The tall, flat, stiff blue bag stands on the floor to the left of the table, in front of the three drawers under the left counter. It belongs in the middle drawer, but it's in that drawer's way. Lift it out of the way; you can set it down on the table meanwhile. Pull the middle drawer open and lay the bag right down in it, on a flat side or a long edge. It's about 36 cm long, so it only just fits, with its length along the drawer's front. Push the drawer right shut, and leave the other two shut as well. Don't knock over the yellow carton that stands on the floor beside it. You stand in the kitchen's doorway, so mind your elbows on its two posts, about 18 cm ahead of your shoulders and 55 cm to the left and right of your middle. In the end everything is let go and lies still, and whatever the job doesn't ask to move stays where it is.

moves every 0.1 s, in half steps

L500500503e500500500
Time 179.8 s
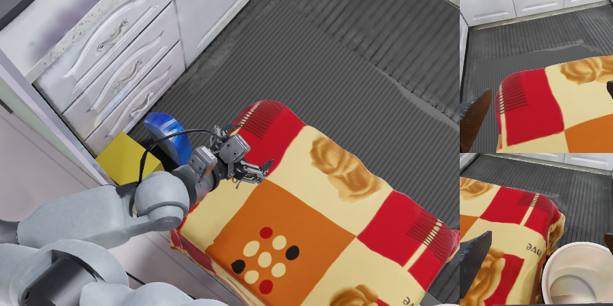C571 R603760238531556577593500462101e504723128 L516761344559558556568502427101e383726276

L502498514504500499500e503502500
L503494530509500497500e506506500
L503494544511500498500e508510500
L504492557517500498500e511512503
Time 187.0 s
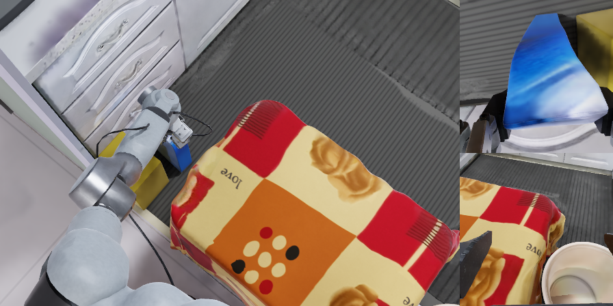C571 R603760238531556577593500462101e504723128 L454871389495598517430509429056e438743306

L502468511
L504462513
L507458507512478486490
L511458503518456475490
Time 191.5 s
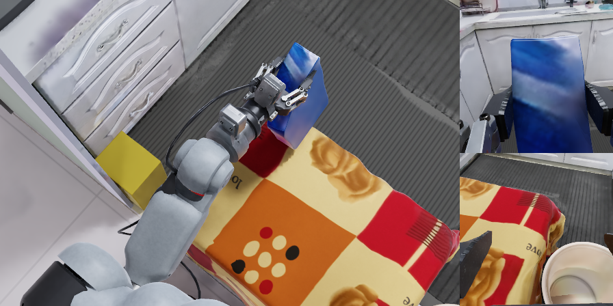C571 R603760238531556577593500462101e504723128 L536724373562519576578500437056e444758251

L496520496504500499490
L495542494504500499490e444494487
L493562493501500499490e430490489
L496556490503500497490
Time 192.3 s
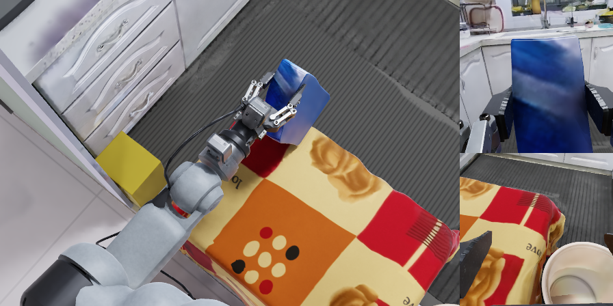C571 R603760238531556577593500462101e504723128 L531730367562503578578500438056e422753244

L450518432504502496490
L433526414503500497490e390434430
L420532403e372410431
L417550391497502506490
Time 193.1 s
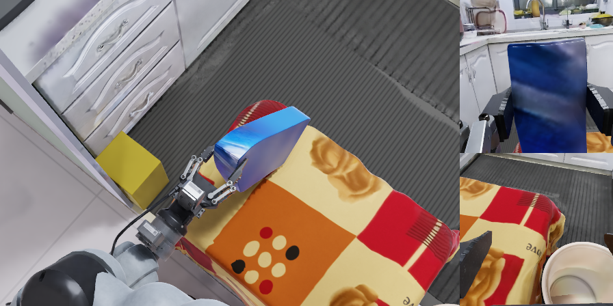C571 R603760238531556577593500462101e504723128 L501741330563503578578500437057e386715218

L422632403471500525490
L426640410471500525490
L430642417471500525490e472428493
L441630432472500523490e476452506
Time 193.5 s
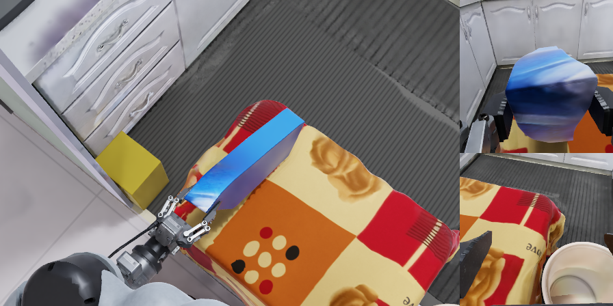C571 R603760238531556577593500462101e504723128 L488764314561524575578500437058e380698213

L454614442477500522490
L465594456480500519490
L469580464481500515490
L478558474487500512490
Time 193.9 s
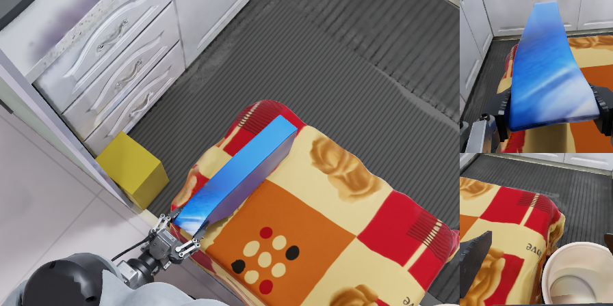C571 R603760238531556577593500462101e504723128 L483779308558539572578500437057e378695213

L482548478487500512490
L489530486491500508490e490496512
L492516491e490496512
L493512493
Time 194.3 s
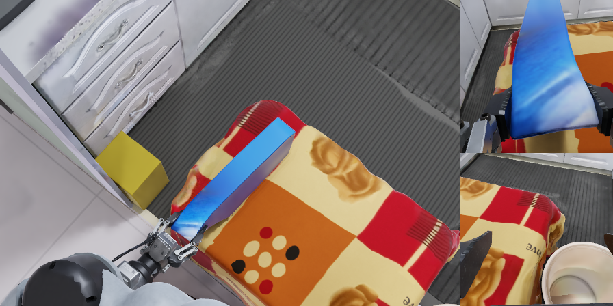C571 R603760238531556577593500462101e504723128 L482782306556543570578500437056e377695215

L493512493
L495512491
L495512491
L493512493
L495508494
L497506497
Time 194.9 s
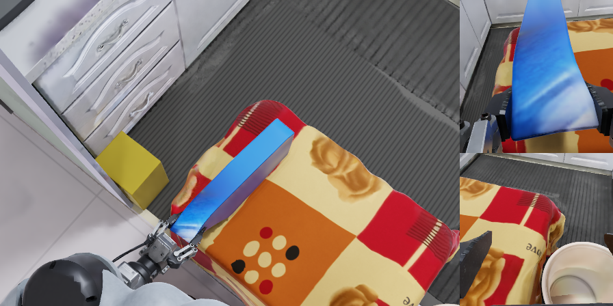C571 R603760238531556577593500462101e504723128 L481783306556545570578500437055e377695215

hold
hold
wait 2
L500500500500500500540
L499500499500500500540
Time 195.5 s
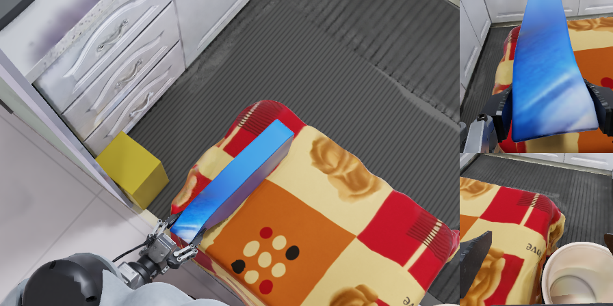C571 R603760238531556577593500462101e504723128 L481783305556545570578500437069e377695215

L499498499500500500540
L499500499500500500522
L505486506500500500508
L514472515499500501500
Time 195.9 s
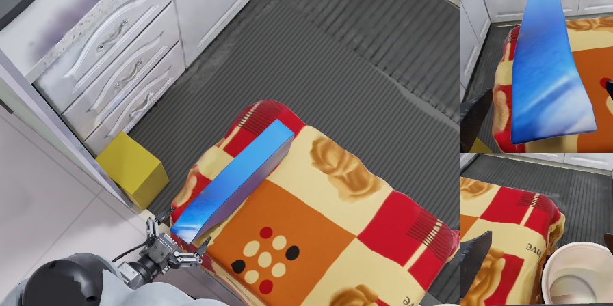C571 R603760238531556577593500462101e504723128 L482782306556546569578500437100e377695215

L520456525499500501500
L523448530499500501500
L513448546498498504500
L501450559501496507500
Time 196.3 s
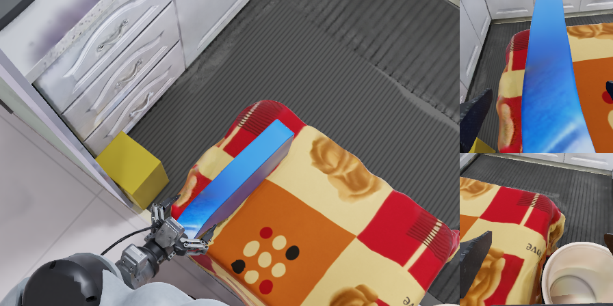C571 R603760238531556577593500462101e504723128 L484775312553550569578502438100e376695217

L488458577504494510500
L479468586505492511500
L467482597508492514500
L460494601508492514500
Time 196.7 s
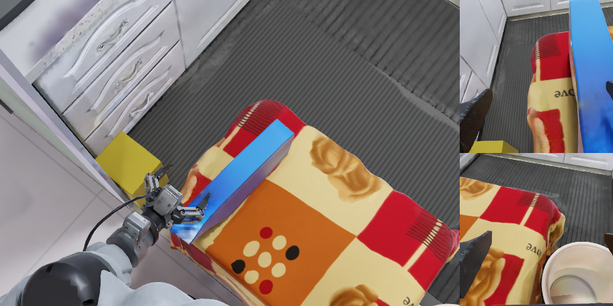C571 R603760238531556577593500462101e504723128 L479771329545553572581511442100e376703221

L453514607511490517500e515564530
L446530609511490520500e520570536
L443552609506490521500
L443564611508492523500
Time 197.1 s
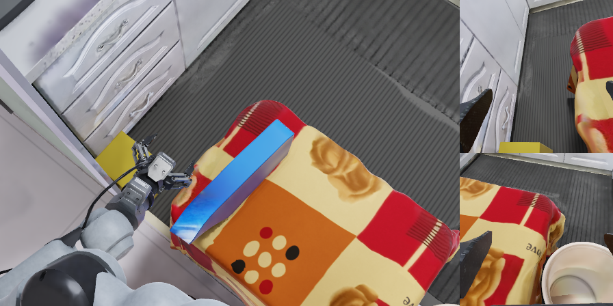C571 R603760238531556577593500462101e504723128 L468779351532554578582526448100e379716231

L441578613508492526500
L439588607506492527500
L443594603503492527500
L443598600502492528500e537560572
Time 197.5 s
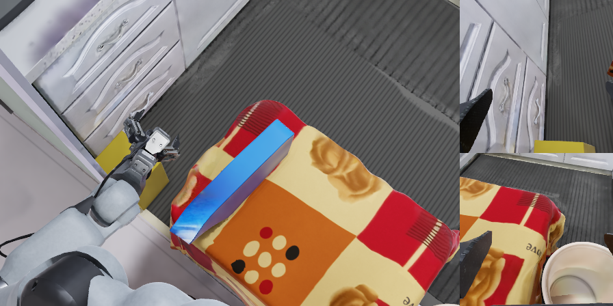C571 R603760238531556577593500462101e504723128 L456796372517556581577544454100e384728246

L444598599502490528500e543560572
L445602596499490528500
L446600594498490530500
L445598593498490530500
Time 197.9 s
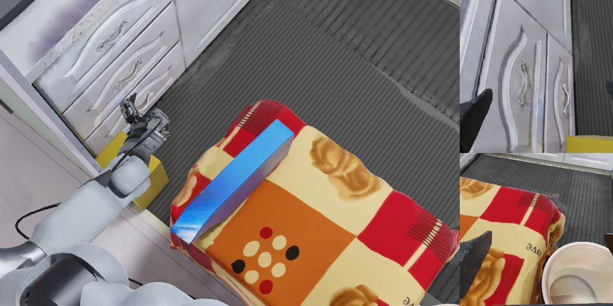C571 R603760238531556577593500462101e504723128 L445816392499558582569559459100e394738262

L451594585495490527500
L449588580493488528500
L455576572492488527500
L461572564492488524500
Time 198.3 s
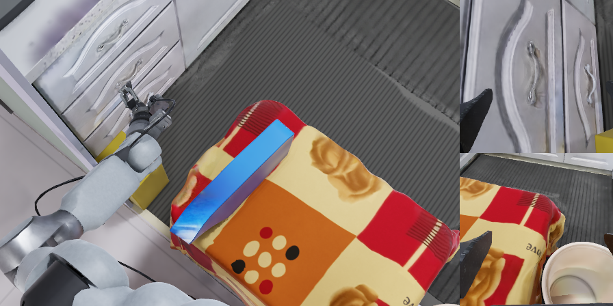C571 R603760238531556577593500462101e504723128 L435832407482559579560570461100e406745278

L470558550494490520500e573522558
L475548537491490517500
L487528518494494508500
L497508508
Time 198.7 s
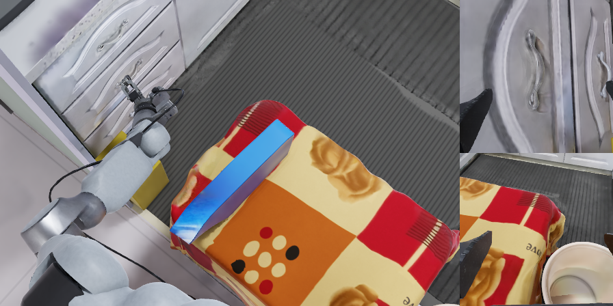C571 R603760238531556577593500462101e504723128 L432839414473560575555574461100e417747286

L500506497
L500504497
hold
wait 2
L497508517496496501460
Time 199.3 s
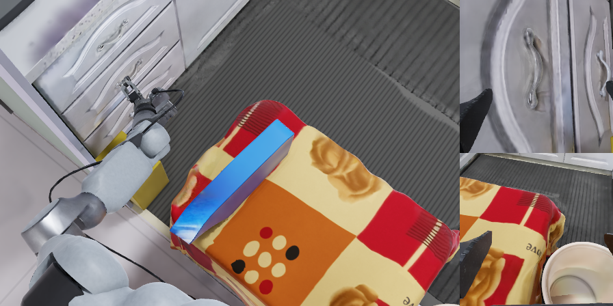C571 R603760238531556577593500462101e504723128 L431841414472560575555574461095e418747288

L490516534491494503460
L487518551489494502460
L480522555489492505460
L474522552493494504465
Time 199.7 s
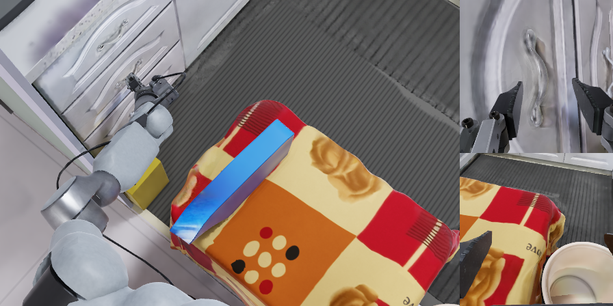C571 R603760238531556577593500462101e504723128 L429845424468565569555572458040e426745299

L479528542497498500478
L478528523497500500491
L480524514
L491512508
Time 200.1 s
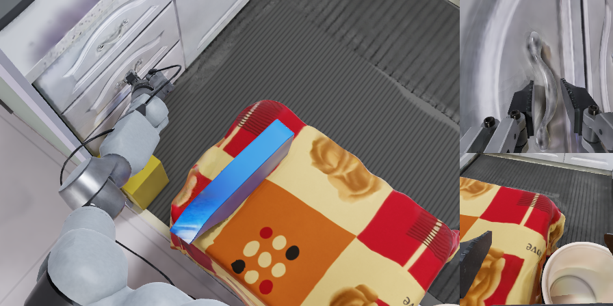C571 R603760238531556577593500462101e504723128 L426849429468565569555572457025e434742307

L497506500
hold
hold
hold
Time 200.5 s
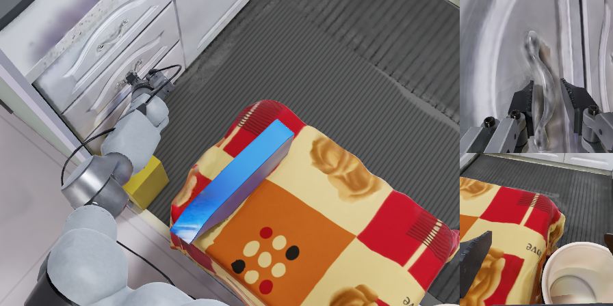C571 R603760238531556577593500462101e504723128 L425850429468566568555572457025e435742308

L503500497499500499485
L506500495497500497485
L512498492497500497490
L517500486496500496500
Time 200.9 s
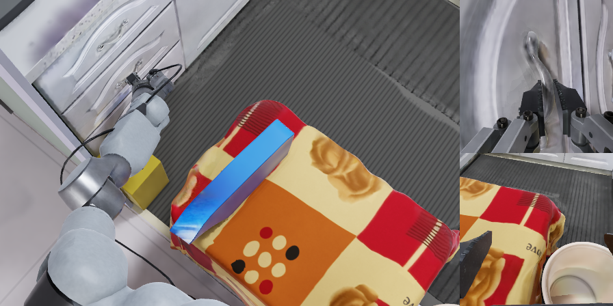C571 R603760238531556577593500462101e504723128 L426849428468567567556571456011e433743306

L528504480496502493500
L535506476496502490500
L543506467495502489500
L551506463493504487500
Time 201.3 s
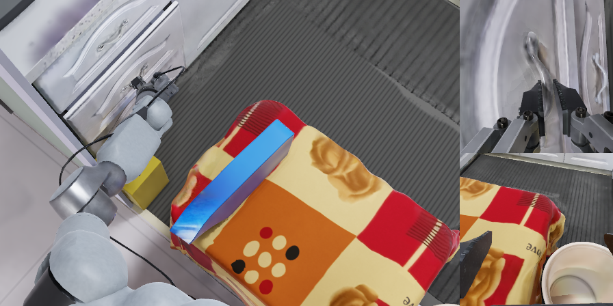C571 R603760238531556577593500462101e504723128 L432849424472570566559567454011e429744301

L558508457495504486500
L564508451495504486500
L571508447493504484500
L575508443493506484500
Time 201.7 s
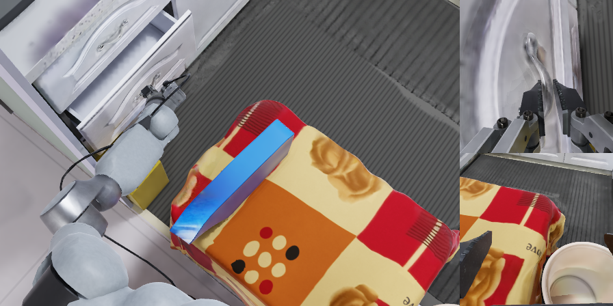C571 R603760238531556577593500462101e504723128 L442849415480574565563560451011e425747294

L578508440495506486500
L580510439495504486500e504520455
L578510440492504486500e508520456
L577510442492504486500
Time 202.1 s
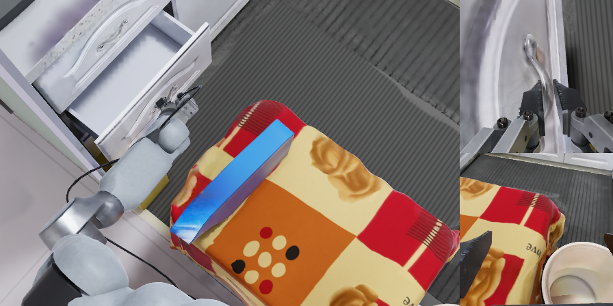C571 R603760238531556577593500462101e504723128 L456849406487577563566554448011e424750286

L571508444495504486500
L565508447495502486500
L555508454495502486500
L548506460495504486500
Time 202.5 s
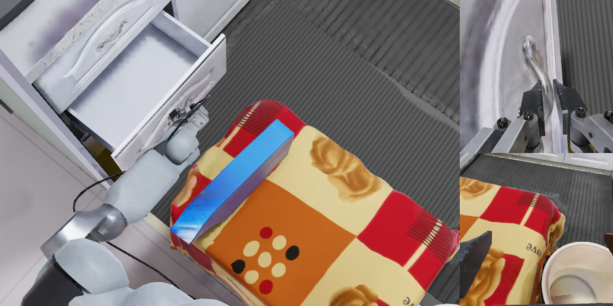C571 R603760238531556577593500462101e504723128 L467850397495579561570546446011e425752281

L536506469495504486500
L528504474495504486500
L518504484497502491500
L507504490
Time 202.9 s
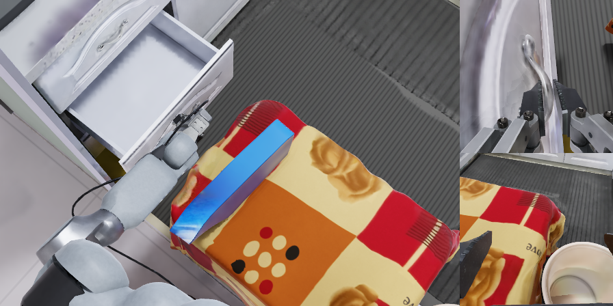C571 R603760238531556577593500462101e504723128 L472850394502580560572540443011e423752278

L502502496
L502500496
L502500496
hold
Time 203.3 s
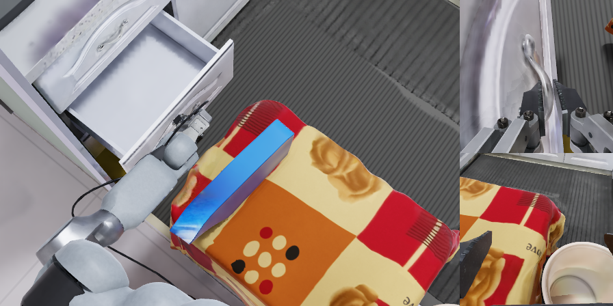C571 R603760238531556577593500462101e504723128 L472850393502580560572540443011e423752278

hold
hold
L503480480499504499540
L505458462499508496540
L503428456510530499540
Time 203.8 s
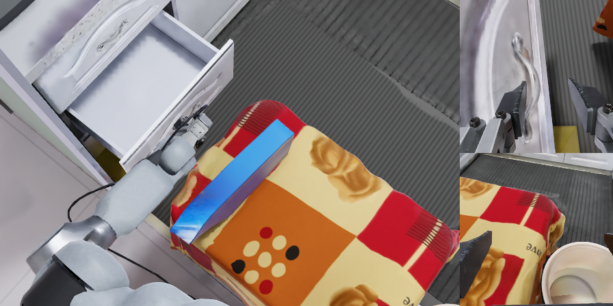C571 R603760238531556577593500462101e504723128 L474845387508580559569538439046e416750274

L497408459523550504540
L483398450530554502540
L479394440533552497535
L471392437530544491521
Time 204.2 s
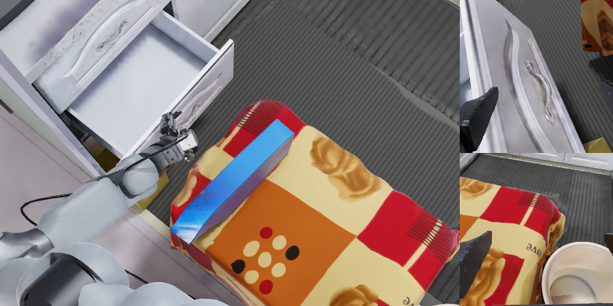C571 R603760238531556577593500462101e504723128 L472827378530568567547550427091e392737268

L468392437526536487509
L477390431516524476500e427414434
L484390427505516468500e446422425
L492386430490508460500
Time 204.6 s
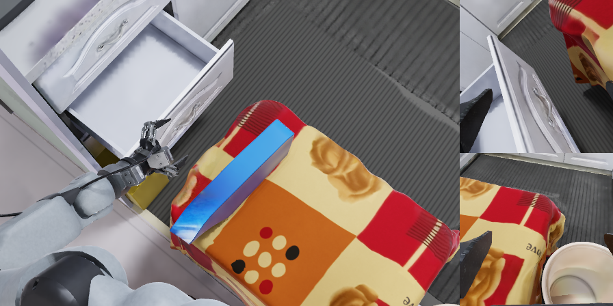C571 R603760238531556577593500462101e504723128 L469802362557551564544547423100e375717254

L496384435480504458500
L517386443473496465500
L531396449466490472500
L558402457465488478500e498482460
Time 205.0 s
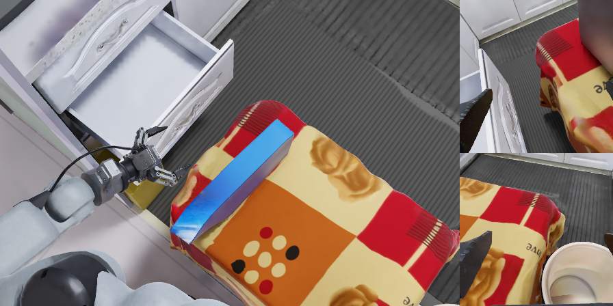C571 R603760238531556577593500462101e504723128 L472783350566549556555519419100e370705246

L566416465464486485500e508508473
L582430470468486489500
L587442479473486495500
L590460473476492503500
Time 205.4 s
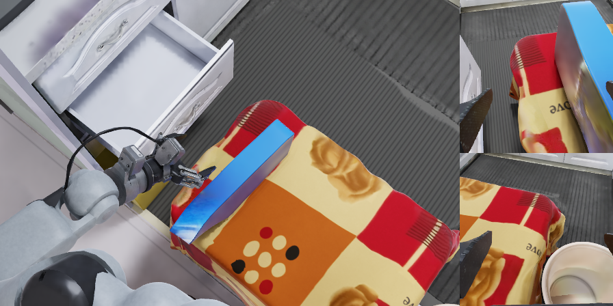C571 R603760238531556577593500462101e504723128 L487772342562562548566492425100e373711246

L591468472478498509500
L584482473487502512500e515538612
L576490473495502513500e498496650
L555506465501502516500
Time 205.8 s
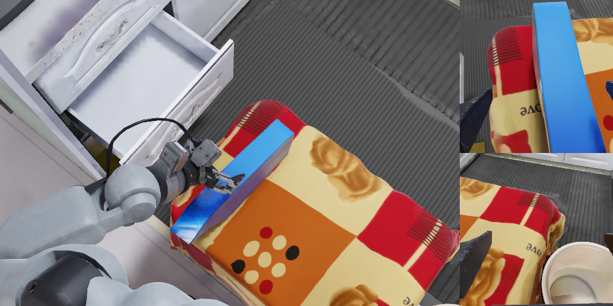C571 R603760238531556577593500462101e504723128 L502771336554573542569491428100e376719266

L545508466507502516500
L528504480504502507500e514508553
L513496493e502496526
L500498506
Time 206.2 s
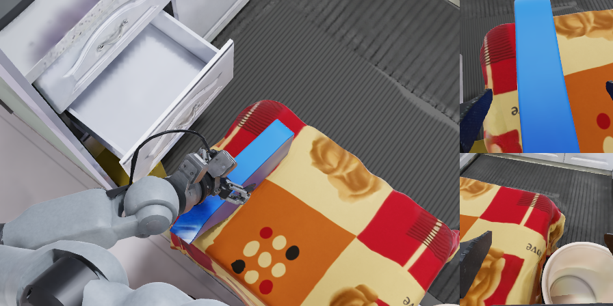C571 R603760238531556577593500462101e504723128 L506772332551574543568495427100e379720275

L498498504
L500498506
L500498506
L498498504
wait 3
L508514509507496502500
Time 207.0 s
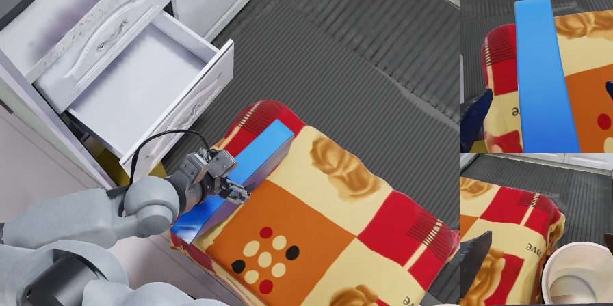C571 R603760238531556577593500462101e504723128 L506772332551574543568496427100e379720275

L518528516511494503500
L529546511e527520540
L532550519499500501500e526512557
L525550526496500507500
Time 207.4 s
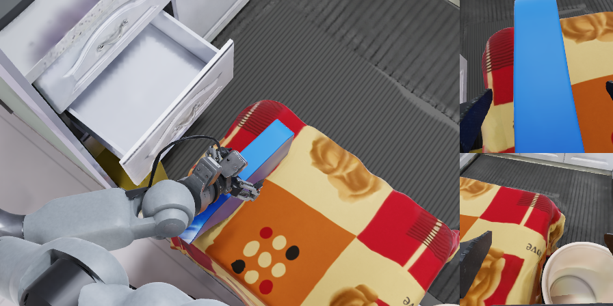C571 R603760238531556577593500462101e504723128 L511780337548573548570500429100e385725282

L522548523493500507500
L522536521493500507500e534514548
L518532516490500510500e532504558
L511514512496500507500
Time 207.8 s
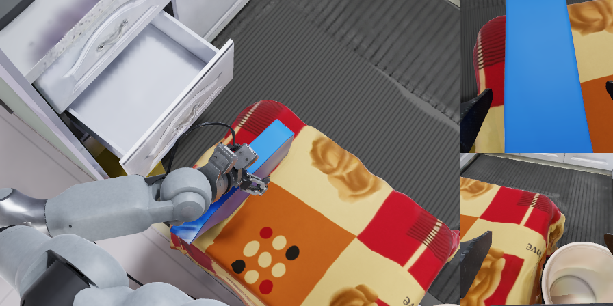C571 R603760238531556577593500462101e504723128 L515787341544579544571500429100e391728289

L505504506
L502504496
L500504497
L500504497
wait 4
